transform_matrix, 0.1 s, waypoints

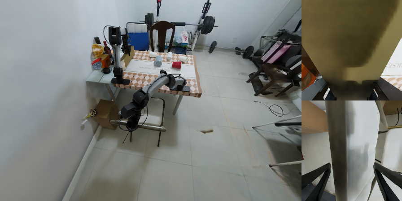R -474 39 73, -31 24 -92, 95 1 -32, 98. L 380 336 92, -6 0 -100, 0 -100 0, 47. Camera -718 -129 737, 58 9 -81, 16 -99 0
right matrix: 0.071 0.948 -0.311 -0.474 0.971 0.005 0.238 0.039 0.227 -0.319 -0.920 0.073; gripper: 0.098
left matrix: 0.998 0.002 -0.063 0.380 0.002 -1.000 -0.005 0.336 -0.063 0.005 -0.998 0.092; gripper: 0.047

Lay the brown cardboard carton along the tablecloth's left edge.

right matrix: 0.072 0.947 -0.312 -0.473 0.972 0.003 0.235 0.039 0.223 -0.320 -0.921 0.073
left matrix: 1.000 0.000 -0.013 0.388 0.000 -1.000 0.002 0.339 -0.013 -0.002 -1.000 0.094; gripper: 0.006
